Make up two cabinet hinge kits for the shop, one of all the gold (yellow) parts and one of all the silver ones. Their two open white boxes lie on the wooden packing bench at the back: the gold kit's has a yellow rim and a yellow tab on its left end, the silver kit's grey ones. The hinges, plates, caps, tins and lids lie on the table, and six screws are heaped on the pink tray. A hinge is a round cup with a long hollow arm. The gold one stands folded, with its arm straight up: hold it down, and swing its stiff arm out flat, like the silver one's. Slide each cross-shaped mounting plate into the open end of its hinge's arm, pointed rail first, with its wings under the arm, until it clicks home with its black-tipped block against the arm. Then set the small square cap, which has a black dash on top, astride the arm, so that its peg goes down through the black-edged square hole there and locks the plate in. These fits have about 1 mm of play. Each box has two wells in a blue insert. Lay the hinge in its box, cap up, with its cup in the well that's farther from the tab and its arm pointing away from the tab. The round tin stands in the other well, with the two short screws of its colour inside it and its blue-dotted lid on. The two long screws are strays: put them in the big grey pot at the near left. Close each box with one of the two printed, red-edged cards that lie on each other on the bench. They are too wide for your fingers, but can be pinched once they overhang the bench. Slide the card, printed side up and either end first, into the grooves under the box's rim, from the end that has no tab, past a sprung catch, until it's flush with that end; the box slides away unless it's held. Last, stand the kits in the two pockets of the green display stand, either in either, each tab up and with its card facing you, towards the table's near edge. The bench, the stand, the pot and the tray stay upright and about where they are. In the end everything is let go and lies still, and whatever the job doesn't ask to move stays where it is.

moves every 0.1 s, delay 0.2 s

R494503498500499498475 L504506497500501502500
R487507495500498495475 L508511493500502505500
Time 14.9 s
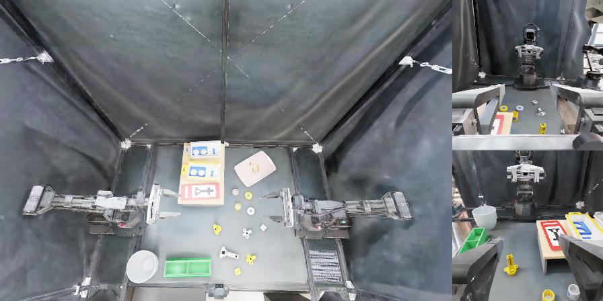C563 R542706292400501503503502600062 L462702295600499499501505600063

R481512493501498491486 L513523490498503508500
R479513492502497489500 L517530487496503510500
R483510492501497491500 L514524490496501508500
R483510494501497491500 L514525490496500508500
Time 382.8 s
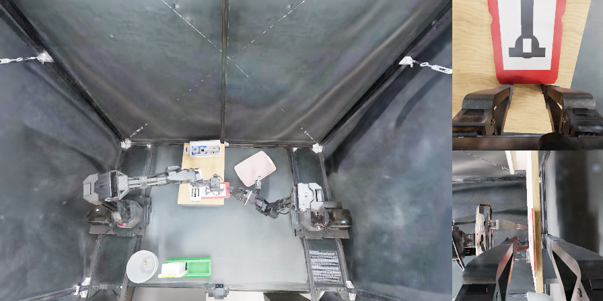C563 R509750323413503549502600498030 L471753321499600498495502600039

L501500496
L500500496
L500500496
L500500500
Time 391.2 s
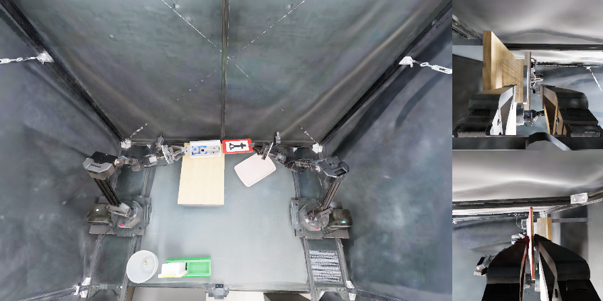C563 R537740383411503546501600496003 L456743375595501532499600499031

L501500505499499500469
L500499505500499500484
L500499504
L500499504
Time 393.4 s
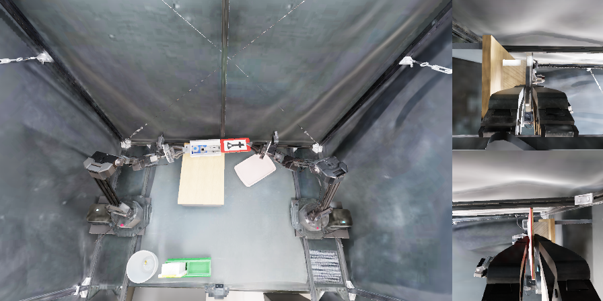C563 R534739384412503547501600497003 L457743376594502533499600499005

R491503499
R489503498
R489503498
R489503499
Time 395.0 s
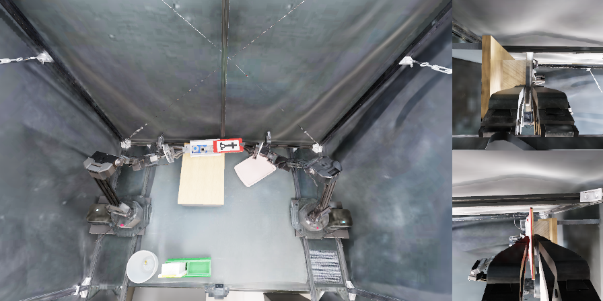C563 R525740383412503547502600498002 L457743376594501533499600499005

R487503497
R487503497
R487503497
R488503497499500500498
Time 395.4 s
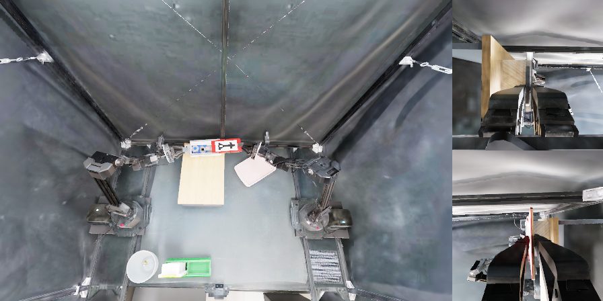C563 R522740383412503547502600498002 L457743376594501533499600499005

R490503497
R489502497
R489502497
R488503497
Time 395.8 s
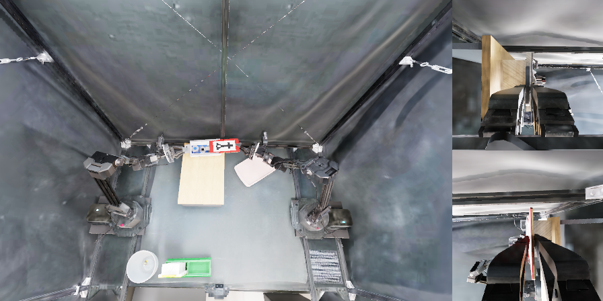C563 R519740383412503547502600497002 L457743376594501533499600499005

R488503498
R487503497
R487503497
R487503497
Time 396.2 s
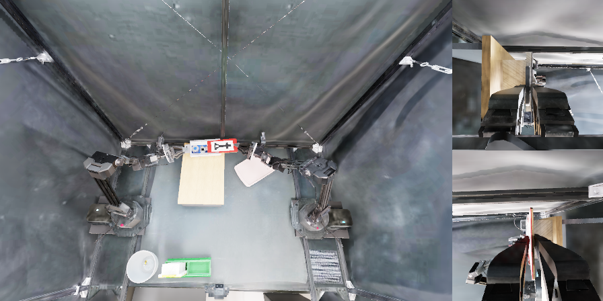C563 R517740383412503547502600497002 L457743376594501533499600499005

R489502497
R489503497
R489502497
R488502497
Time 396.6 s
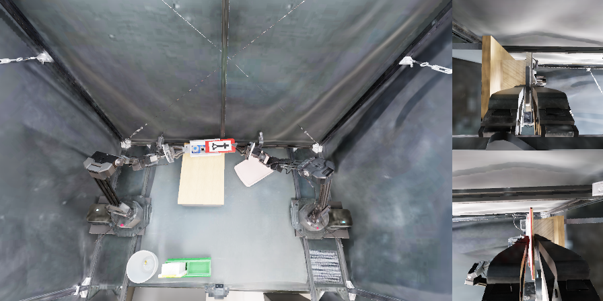C563 R514740383412503548502600497002 L456743376594501533499600499005

R487502497
R485502495 L501500498
R484502493 L502500498
R484502493 L502500498
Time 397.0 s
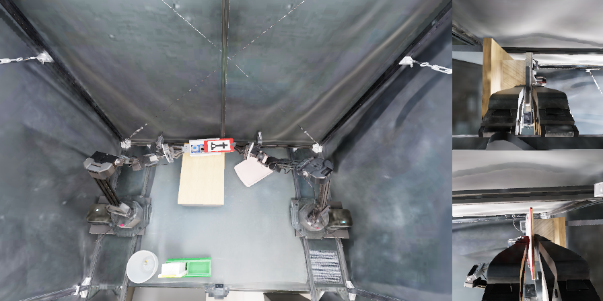C563 R512740383413503548502600497002 L456743377594501534499600499005

R484502492 L502500498
R484501491500497500498 L502500498
R483502490500497500498 L502500498
R482502491
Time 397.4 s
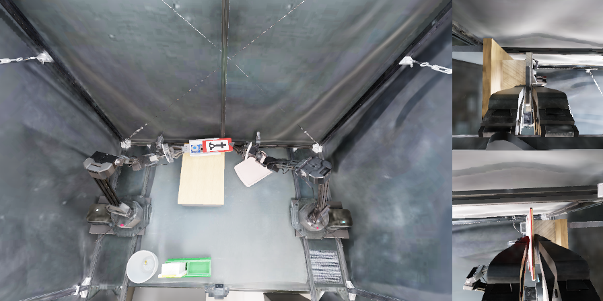C563 R510740384413503549501600497002 L456743377594501534499600499005

R482502490
R482502490
R483502490
R482501490
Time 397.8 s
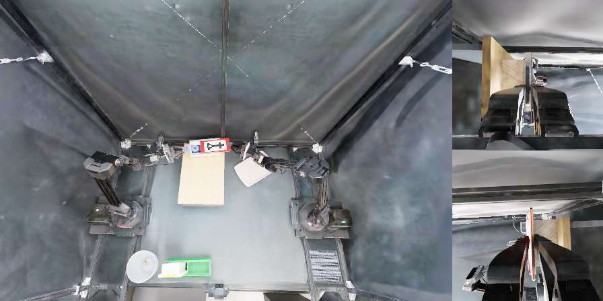C563 R507741384413503549501600496002 L456743376594501533499600499005

R484501490
R487502490501497500498
R489501490501497500498
R490501490501497499498
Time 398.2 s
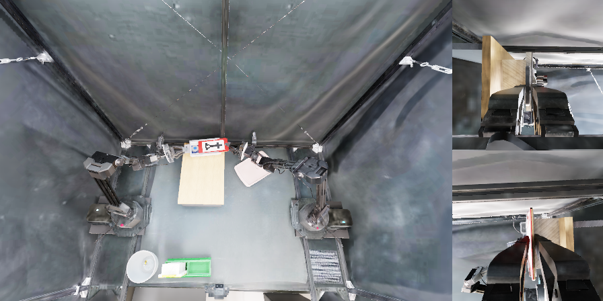C563 R504741384413503549501600496002 L456743376594501533499600499005

R490501491
R490501491
R491501491
R494502492
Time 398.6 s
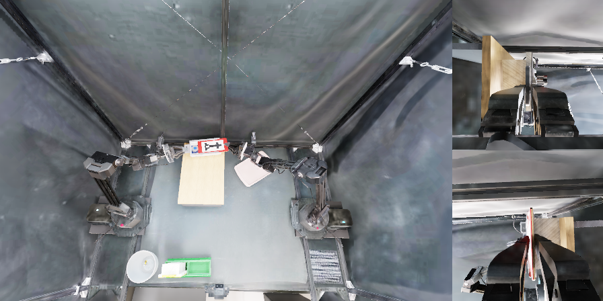C563 R504741383413502549501600497002 L456743376594501533499600499005

R496501495
R496501495
R497501495
R498501496
R498501496
R498501497
R498501497
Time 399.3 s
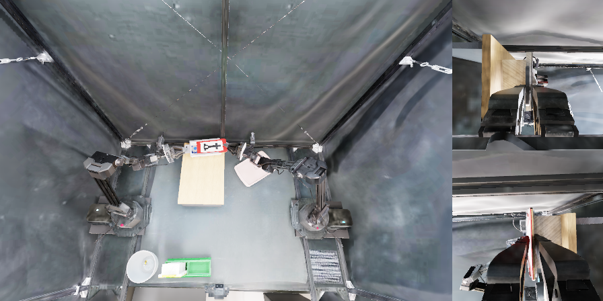C563 R502741382412503548501600497002 L457743376594502533499600499005

hold
R502501501
R502501501
hold
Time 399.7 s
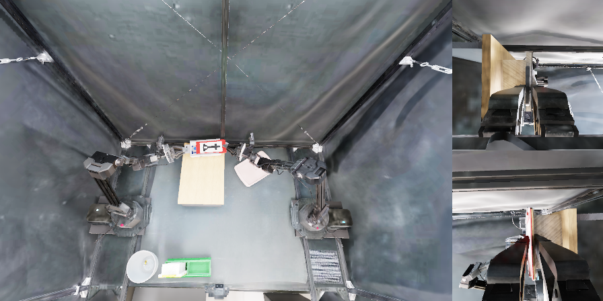C563 R502741381412503547502600497002 L457743376594502533499600499005

R501500502
hold
R502501501
R502501501
hold
R501501501500500500514
R501501501500500500512
R502500502499501501508
R506498509499503501500
R507498510499503501500
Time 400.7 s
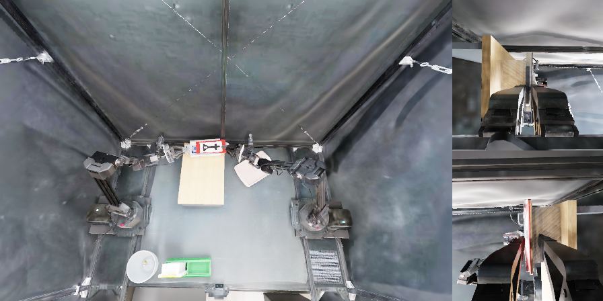C563 R500741379410503544502600498013 L457743376594502533499600499005

R507498509
R506498507
R504498505
R507498503
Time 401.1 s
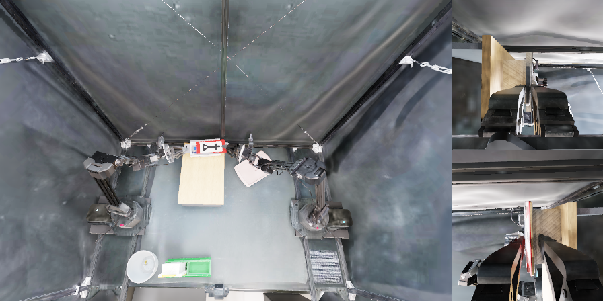C563 R501741380411503546502600497013 L457743376594502533499600499005

R510498502
R511498502
R511495501
R509495500
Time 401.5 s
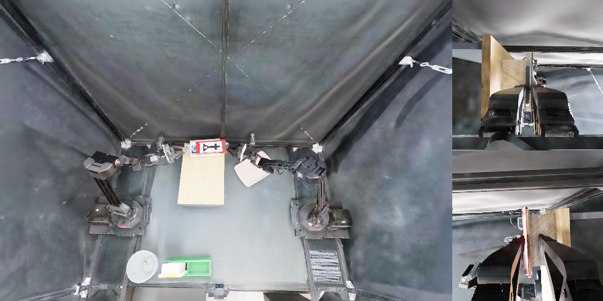C563 R503742381412503547502600496013 L457743376594502533499600499005

R508494500
R508495500
R508495500
R505494500
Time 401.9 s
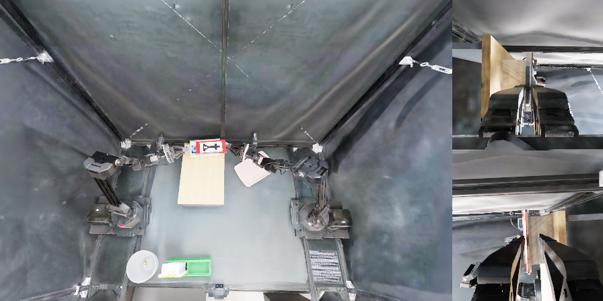C563 R506742382412504547502600496013 L457743376594502533499600499005

R502495499
R500495498
R500495499
R500495499
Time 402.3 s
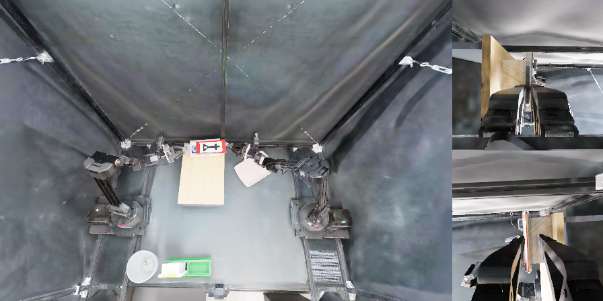C563 R508742382412504547502600496013 L457743376594502533499600499005

R500495499
R500496499
R499498499
hold
hold
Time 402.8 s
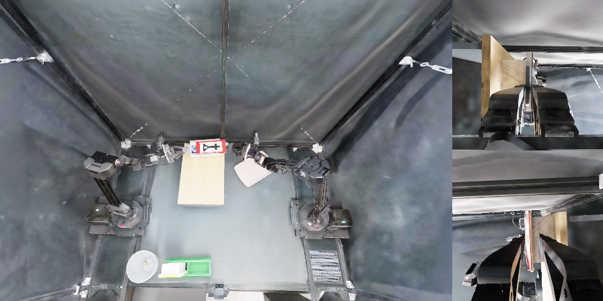C563 R508741382412503547501600496013 L457743376594502533499600499005

hold
R500500500500500500486
R500500500500500500486
hold
hold
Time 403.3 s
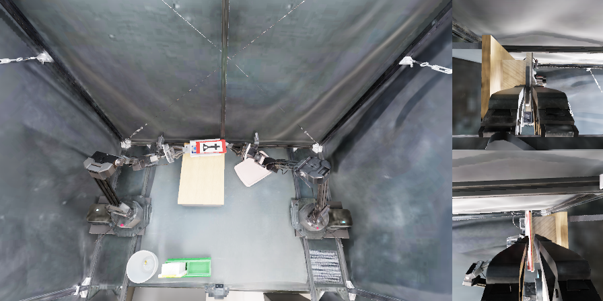C563 R508741382412503547501600497002 L457743376594502533499600499005

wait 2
R498500498
R495500497
R493500495
R491500495
R490499495
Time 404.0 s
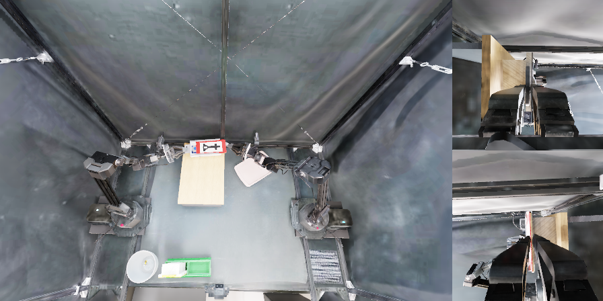C563 R508741382412503547501600496000 L457743376594502533499600499005

R490499496
R490498497
R487497496
R485498496
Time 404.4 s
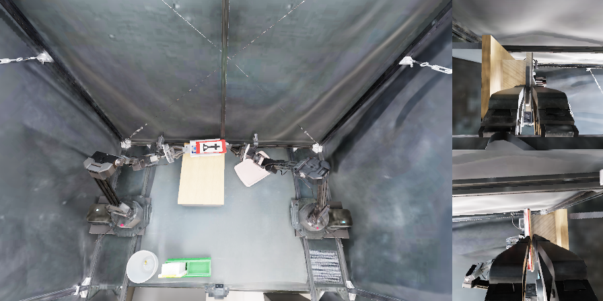C563 R507741381412503548501600495000 L457743376594502533499600499005

R485498494
R485499494
R483501493
R483501493502497500500
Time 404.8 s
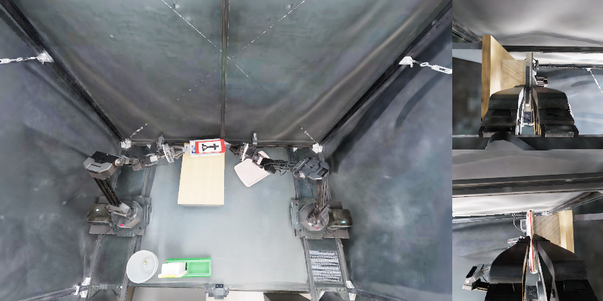C563 R505740382413503549501600496000 L457743376594502533499600499005

R483503493
R483503492
R483503492
R483504491
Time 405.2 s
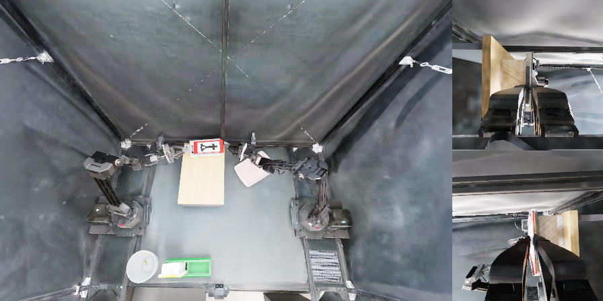C563 R503739382413502548500600497000 L456743376594502533499600499005

R483505492
R484505492
R485505491
R488507491
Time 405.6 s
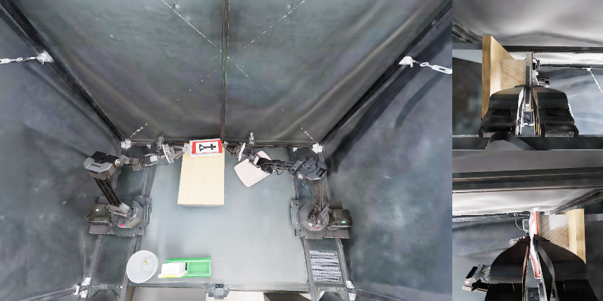C563 R501739382413501548500600497000 L456743376594502533499600499005

R488506491
R490506492
R493505496
R494505496
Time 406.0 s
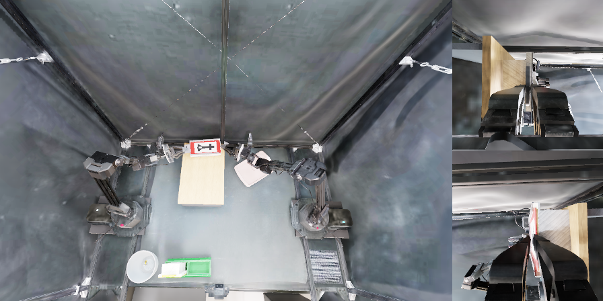C563 R499739380412502548500600497000 L456743376594502533499600499005

R495505495
R495505495
R495505495
R504505496
R513505497
R520503492499499498500 L502493496501502499496
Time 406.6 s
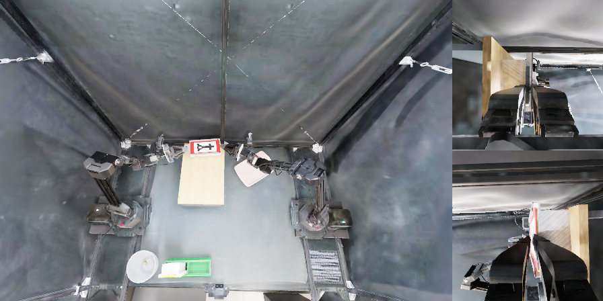C563 R498739381412501547500600498000 L456743377594502534499600499005

R526497489 L503486493502503499496
R523490479498499499500 L504477485503507499496
R518489469498496499500 L505470480503510498496
R512493469497496498500 L503473482502509498496
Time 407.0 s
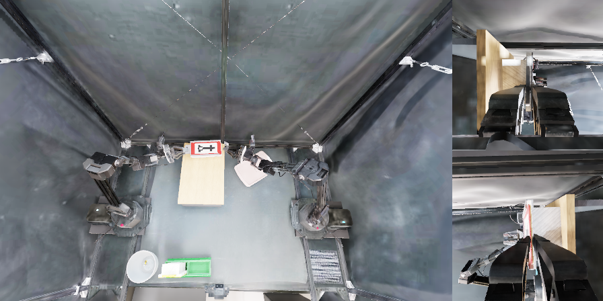C563 R503740376411504545503600497000 L458741374595501530499600500005

R508494465498494498540 L503474480502510499496
R506496460498493498540 L504473479503511500496
R506497457497492497540 L506471476504512501496
R505498469498494498531 L504477485503508500496
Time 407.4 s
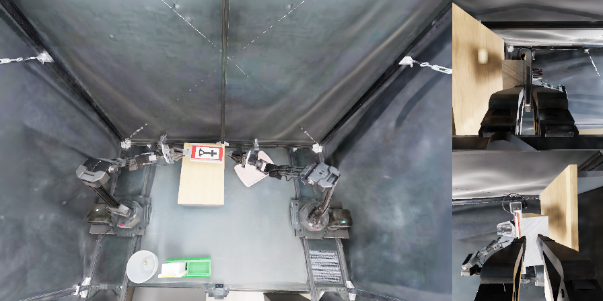C563 R507737366409507540505600495020 L460733366599501517499600501005

R505499469498494498518 L503479486504508500496
R505499466498493498507 L503478484504509501496
R504499459497492497500 L505474480505511502496
R503501469498494498500 L504480486504508501496
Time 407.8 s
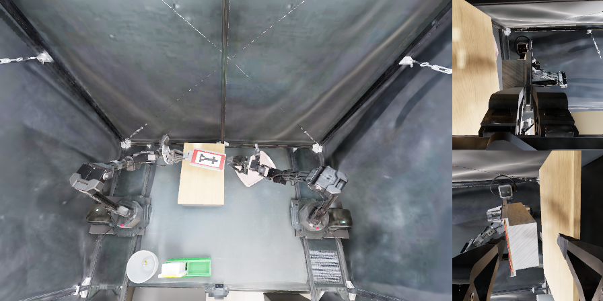C563 R509736354406509532508600494060 L462727358600502503498600504005

R503502469498493498500 L504482486504508501496
R504502465498492498500 L503481485504508502496
R504501458498491498500 L504477482505510503496
R503502468499493498500 L504482488504507502496
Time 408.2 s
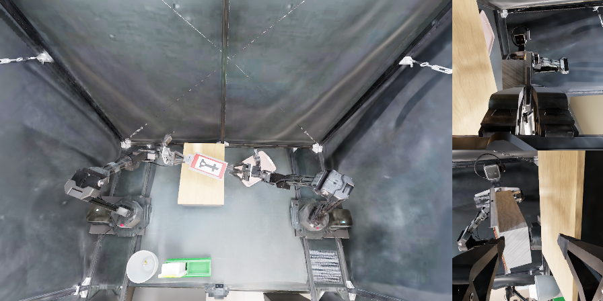C563 R509735342403512523510599494060 L464721350599506490495600508005

R503503469499493498500 L504483488505507502496
R504502466498492497500 L504482486505507503496
R504503459498490497500 L505479483506509503496
R503503469499492498500 L504483489505506501496
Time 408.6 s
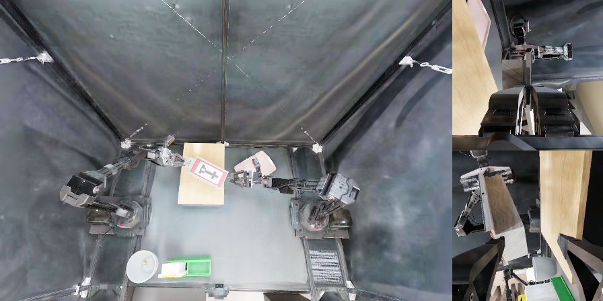C563 R509734330402513514512599495060 L466717343597511479491599513005

R503504469499492498500 L504483489505506502496
R503504466498491498500 L504482487505507503496
R503504458498490497500 L506480484507509504496
R502504469499492498500 L505484490505506502496
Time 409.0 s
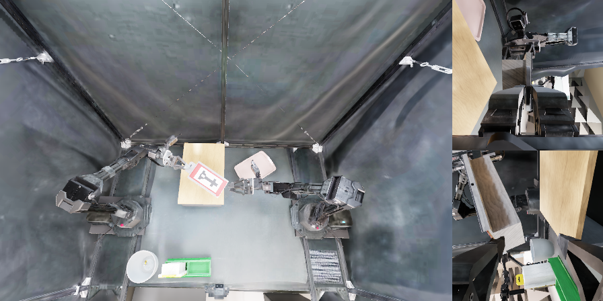C563 R510733318401514502514599497060 L468713335593518468488597520005

R502504469499492498500 L505485489505505502496
R503505466499491497500 L505483488506506503496
R503504459499489497500 L506481484507508503496
R503505469499491498500 L505484490505506501496
